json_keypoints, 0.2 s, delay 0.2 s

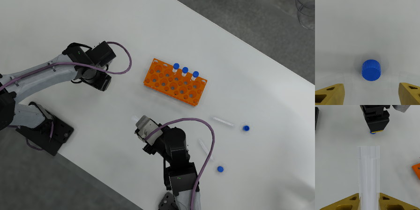R 192 -7 156, 12 82 -55, 99 -14 0, 13. L 236 238 37, -4 1 -100, 12 -99 -1, 52. Camera 211 -50 971, 8 5 -100, 55 -84 0
{"right": {"points": [177.5, -106.3, 222.0, 175.6, -5.0, 155.7, 207.9, -9.7, 155.7]}, "left": {"points": [240.8, 237.2, 157.0, 240.7, 202.5, 36.6, 232.0, 273.8, 37.5]}}

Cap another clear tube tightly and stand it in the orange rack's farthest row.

{"right": {"points": [177.6, -106.4, 222.1, 181.8, -6.0, 155.8, 201.6, -8.8, 155.8]}, "left": {"points": [242.5, 237.6, 140.5, 244.2, 202.0, 20.4, 235.8, 273.8, 20.7]}}
